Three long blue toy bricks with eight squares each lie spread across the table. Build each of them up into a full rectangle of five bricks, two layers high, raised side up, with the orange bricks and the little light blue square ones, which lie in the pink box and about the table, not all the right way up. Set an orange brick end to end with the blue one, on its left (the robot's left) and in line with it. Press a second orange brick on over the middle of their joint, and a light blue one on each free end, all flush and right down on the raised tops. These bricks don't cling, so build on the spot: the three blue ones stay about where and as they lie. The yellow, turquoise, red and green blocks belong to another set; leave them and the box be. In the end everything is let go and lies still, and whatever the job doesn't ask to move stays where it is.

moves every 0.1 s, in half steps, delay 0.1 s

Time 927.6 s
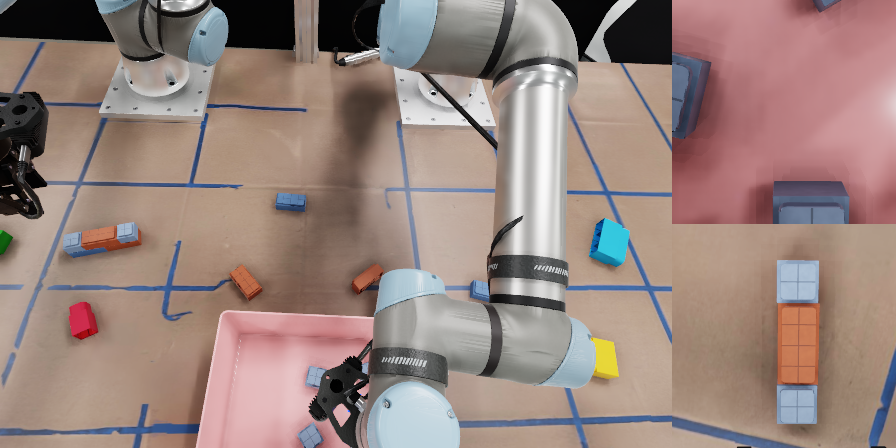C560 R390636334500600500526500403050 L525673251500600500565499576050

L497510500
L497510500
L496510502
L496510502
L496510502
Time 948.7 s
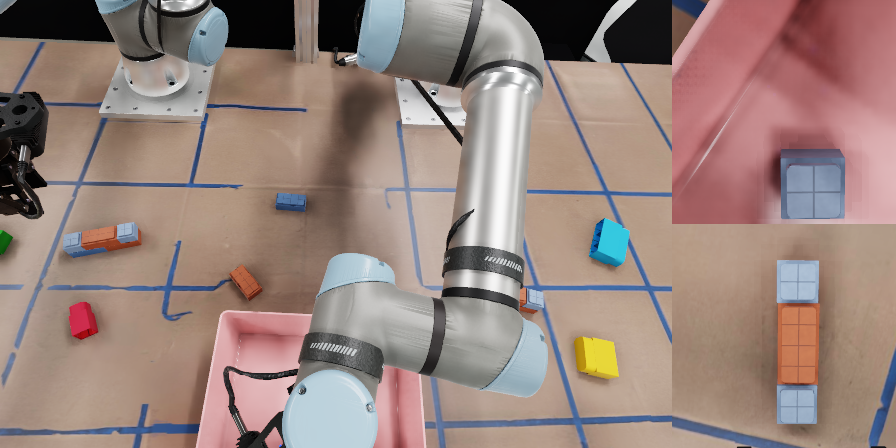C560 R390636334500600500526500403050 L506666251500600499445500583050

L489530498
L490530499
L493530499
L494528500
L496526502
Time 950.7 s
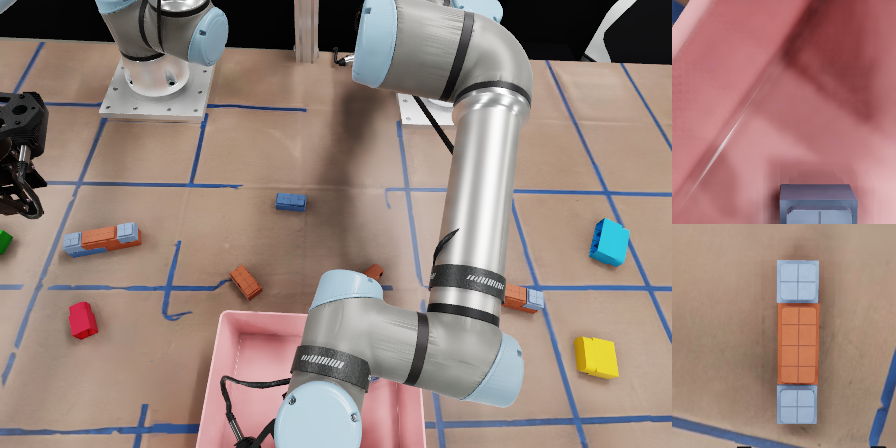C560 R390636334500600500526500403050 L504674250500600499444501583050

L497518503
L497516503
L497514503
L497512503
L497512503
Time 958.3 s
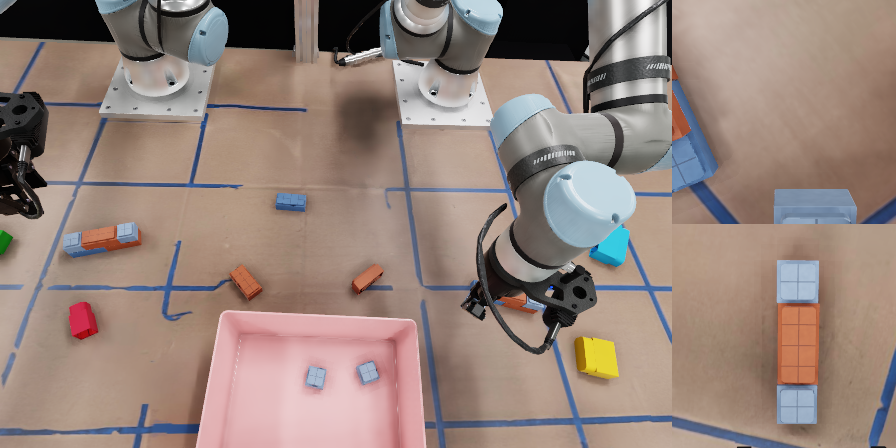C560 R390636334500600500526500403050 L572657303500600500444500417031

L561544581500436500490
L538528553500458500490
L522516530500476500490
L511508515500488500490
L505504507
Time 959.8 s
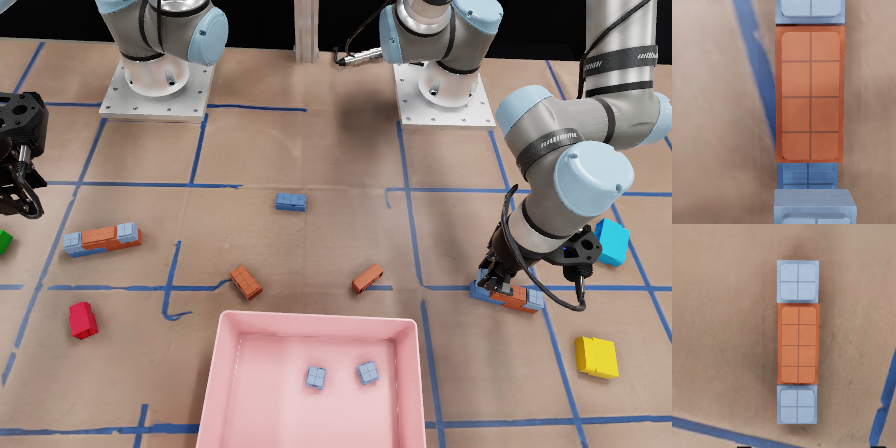C560 R390636334500600500526500403050 L581663315500600500475500403031

L506524500
L504522501
L501520501
L501520501
L503518500
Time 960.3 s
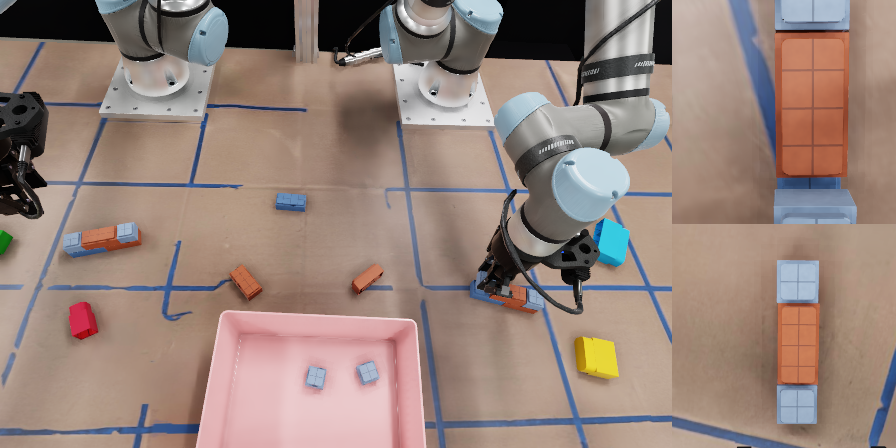C560 R390636334500600500526500403050 L582666315500600500475500403031

L503518500
L504516501
L504514501
L503514500
L503512500
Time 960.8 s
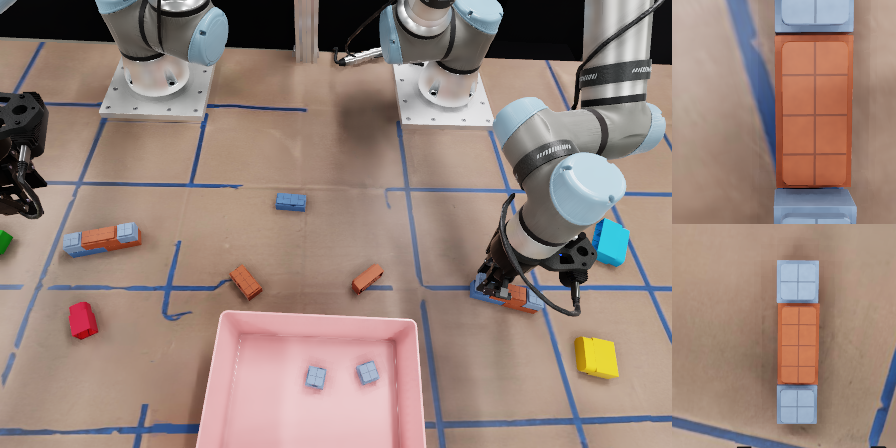C560 R390636334500600500526500403050 L583668315500600500475500403031

L500512500
L500512500
L500512500
L500512500
L500512500
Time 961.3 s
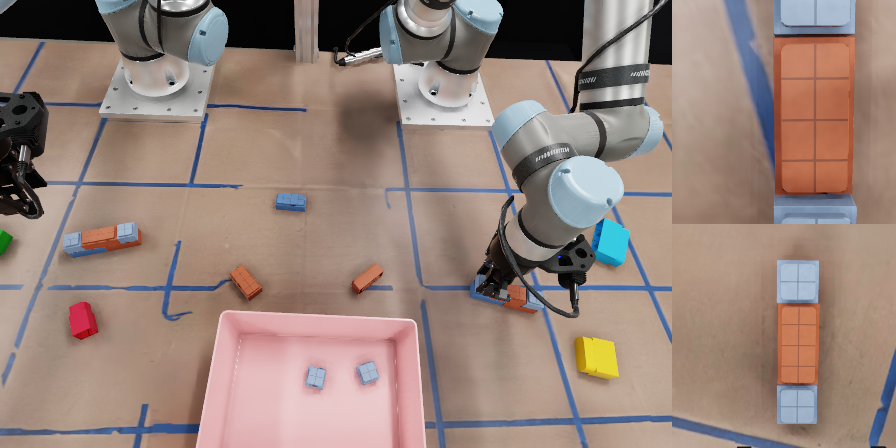C560 R390636334500600500526500403050 L583669314500600500475500403031

L500512500
L500512500
L499512501
L500512500
L500512500
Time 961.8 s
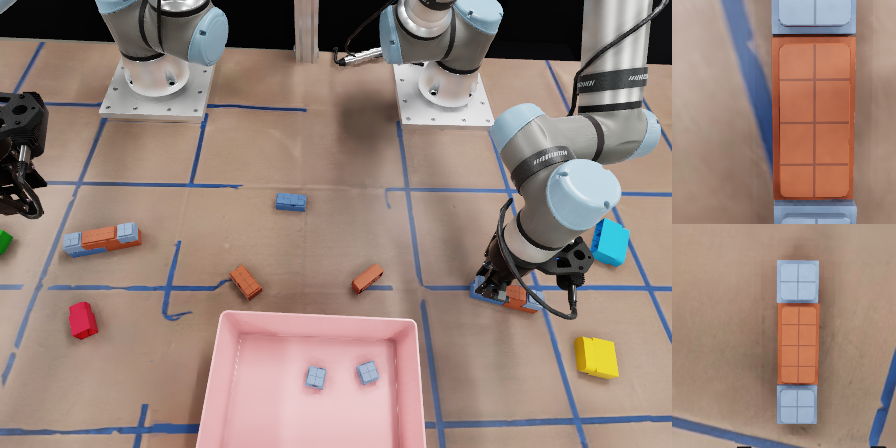C560 R390636334500600500526500403050 L583671314500600500475500403031

L500510500
L500508500
L499506501
L499504501
hold
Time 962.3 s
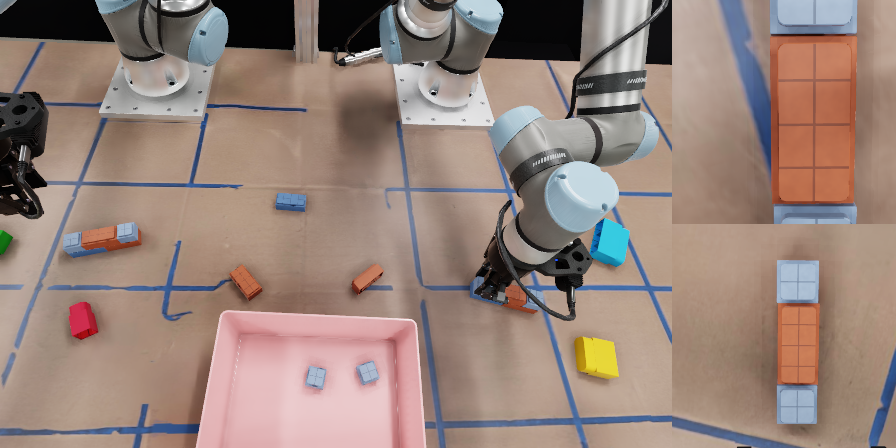C560 R390636334500600500526500403050 L583672314500600500475500403031

hold
hold
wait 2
L500500500500498500519
L500500500500498500519
L500500500500498500519
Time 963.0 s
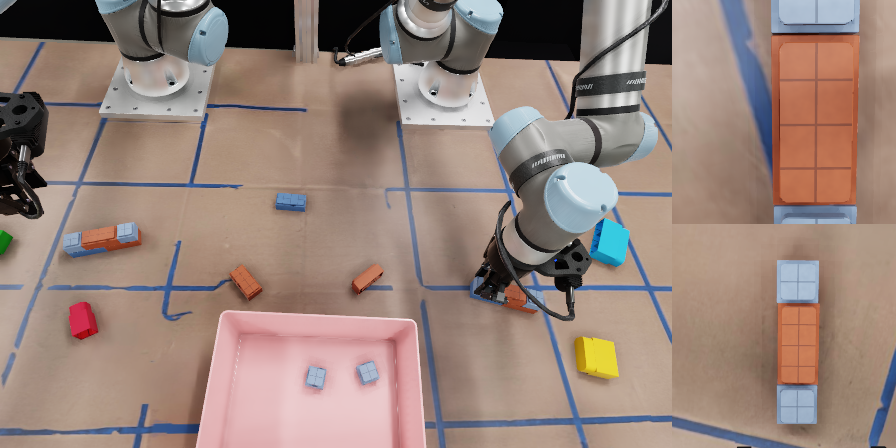C560 R390636334500600500526500403050 L583672314500600500475500403031

L500500500500500500519
L500488500500500500518
L500474500
L500462500
L501452499
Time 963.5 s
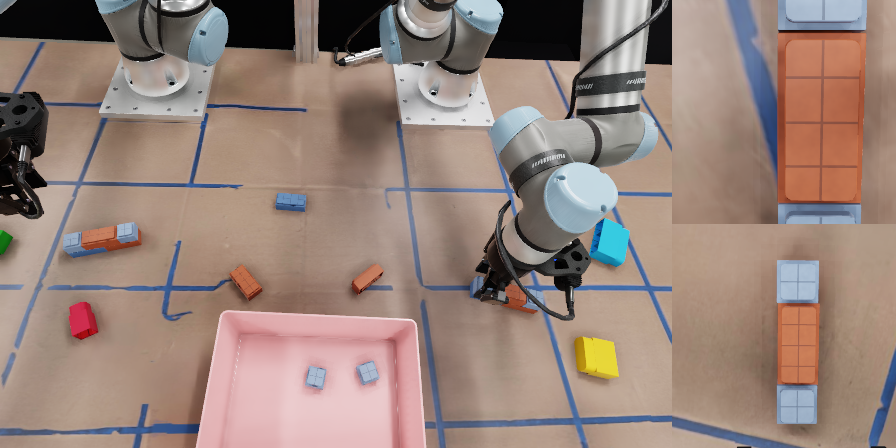C560 R390636334500600500526500403050 L583672315500600501476501403050

L501448496
L501446496
L501458496
L501468496
L501480496
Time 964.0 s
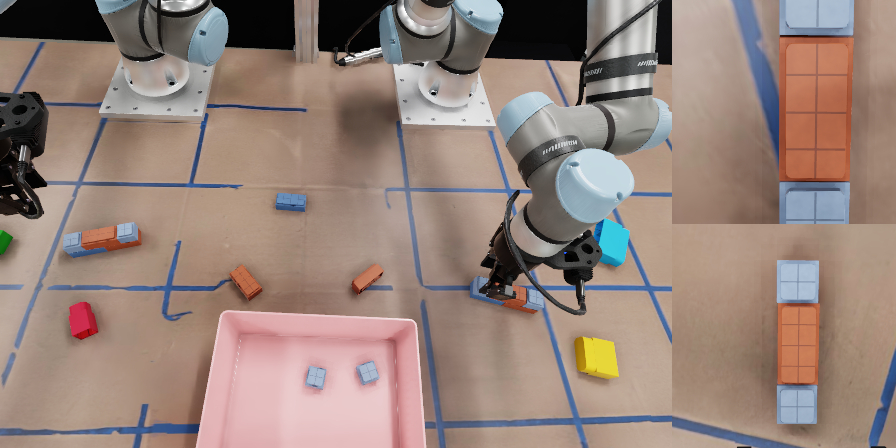C560 R390636334500600500526500403050 L583666315500600501476501403050

L501486496
L500490497
L500492497
L501494499
L501496499
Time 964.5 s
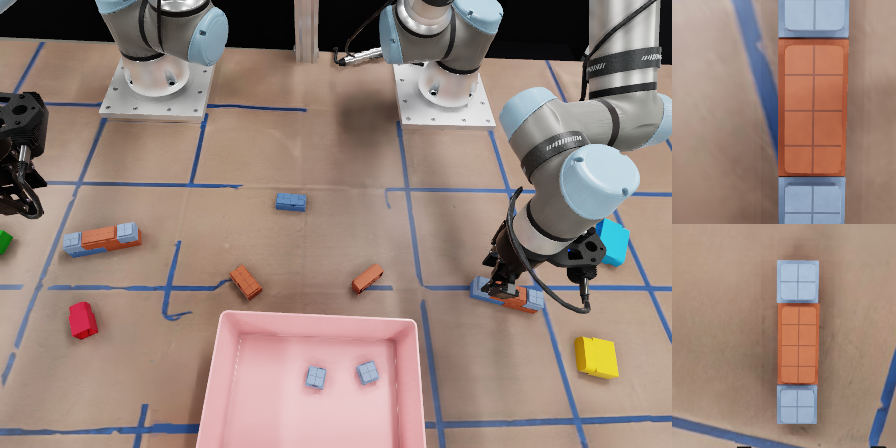C560 R390636334500600500526500403050 L583663315500600500476500403050

hold
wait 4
L457496497500508500500
L361482497500524500500
L264470506501542501500
L284472508501538501500
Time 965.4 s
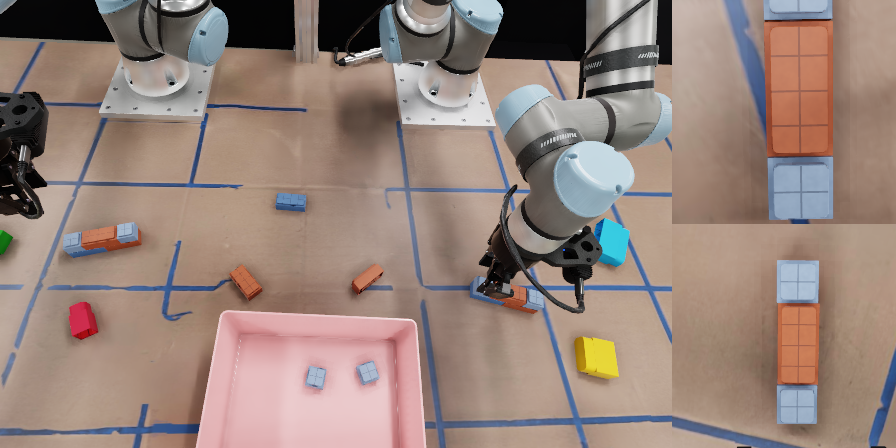C560 R390636334500600500526500403050 L577662314500600500472500404050

L289474518501536501500
L355484518501524501500
L406490515500516500500
L448496510500510500500
L473500506
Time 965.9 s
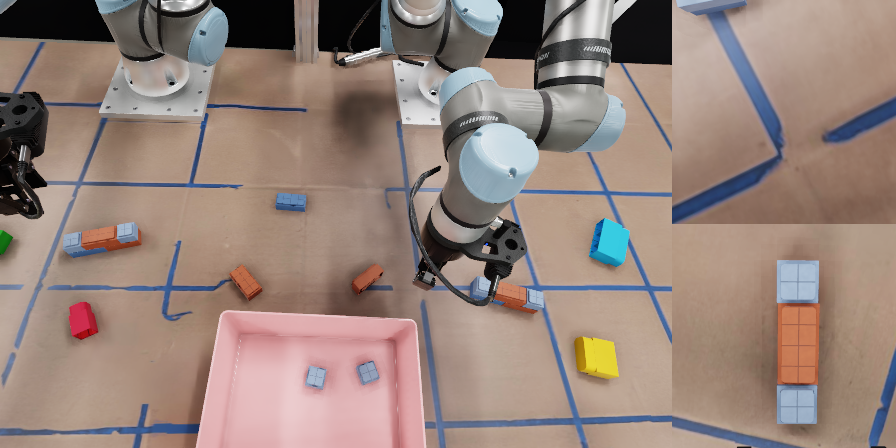C560 R390636334500600500526500403050 L550658315500600500457500410050

L486500504
L493500502
hold
hold
hold
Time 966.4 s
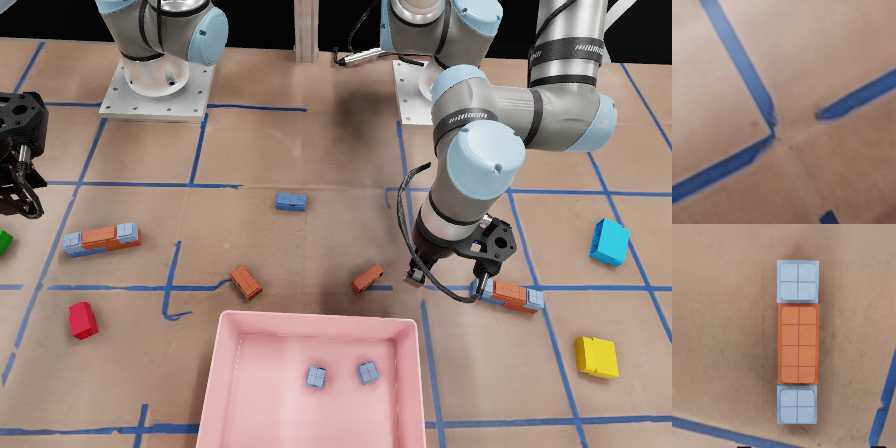C560 R390636334500600500526500403050 L548658316500600500455500411050

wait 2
L481502494501502499500
L428506481501510499500
L347512468501522499500
L254520463500534500500
L280518470500530500500
L220526486500538500500
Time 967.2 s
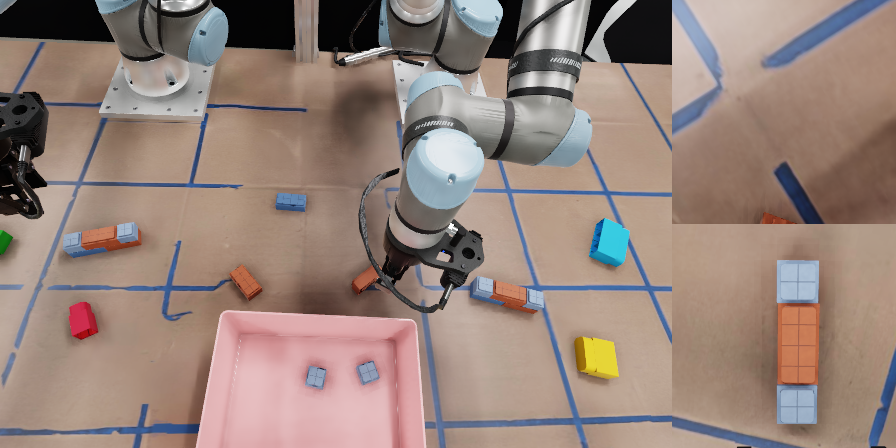C560 R390636334500600500526500403050 L533659313500600500448500414050

L286522497500528500500
L235530518500534500500
L297524520500526500500
L260530541500530500500
L255534555500532500500
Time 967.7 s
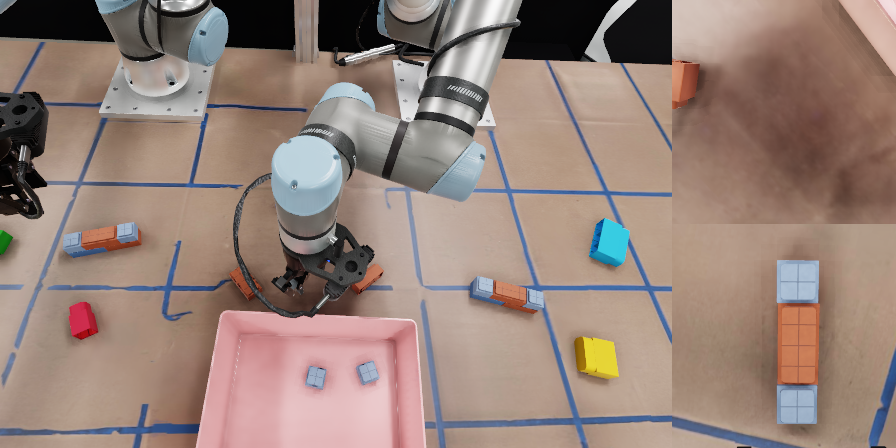C560 R390636334500600500526500403050 L496662312500600500435500424050

L306528549500526500500
L340524547500520500500
L397516534500512500500
L438512522500508500500
L467508513
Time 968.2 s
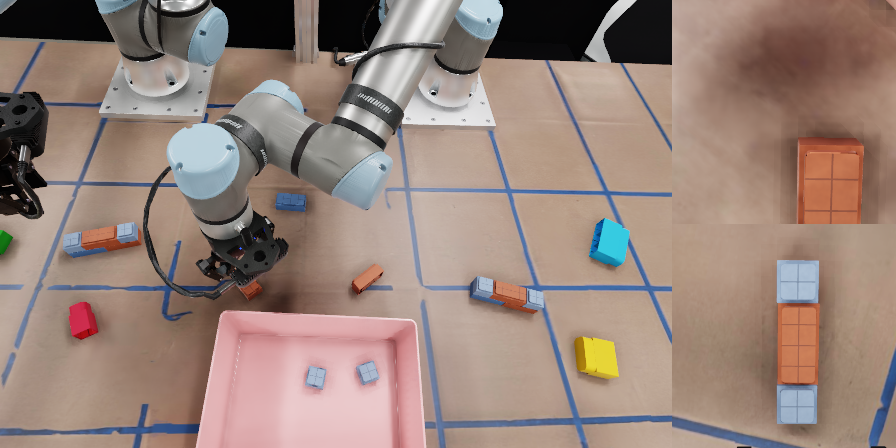C560 R390636334500600500526500403050 L469666319500600500426500433050

L483504507
L492502503
L496502502
hold
hold
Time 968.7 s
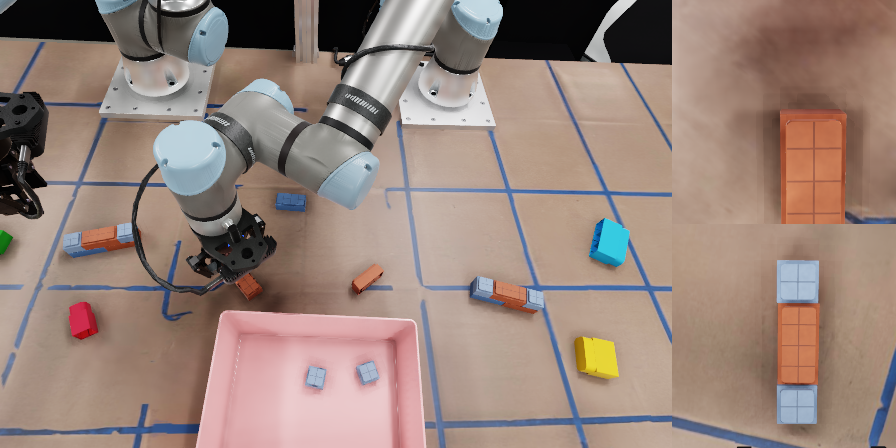C560 R390636334500600500526500403050 L466667320500600500425500434050

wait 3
L505504491
L510508485
L512510481
L513514479500498500500
L510518482
L509520487
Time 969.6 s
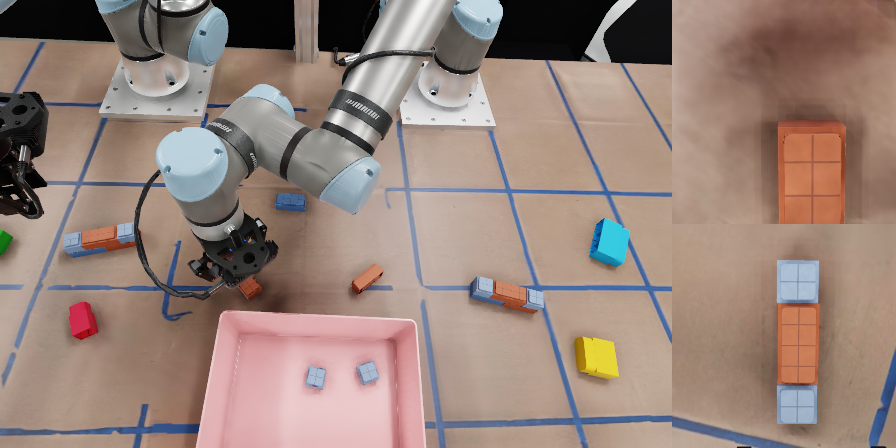C560 R390636334500600500526500403050 L467668318500600500425500434050

L508520488
L505520491
L505520494
L504518496
L504518498
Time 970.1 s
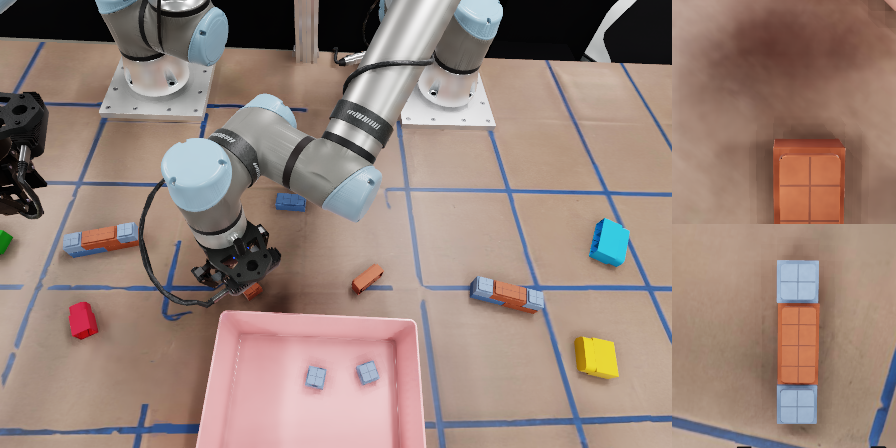C560 R390636334500600500526500403050 L467671317500600500425500434050

L503518500
L503516500
L503516500
L503514500
L503512500
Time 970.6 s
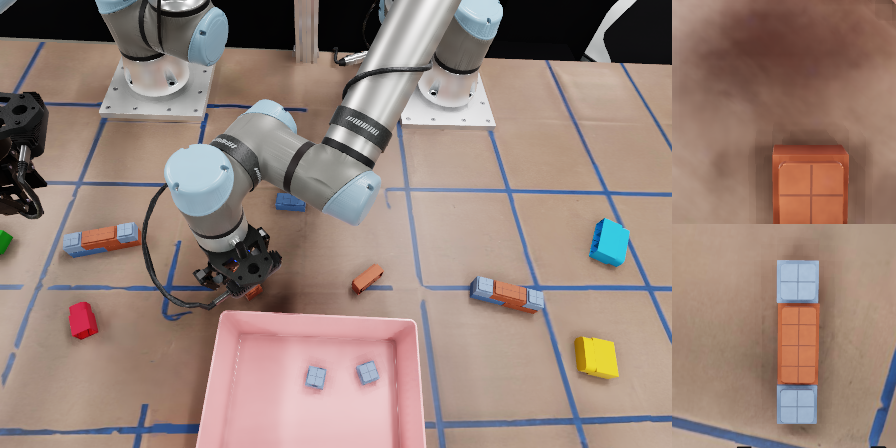C560 R390636334500600500526500403050 L468673317500600500425500434050

L503512500
L503510500
L503510500
L503510500
L503510500
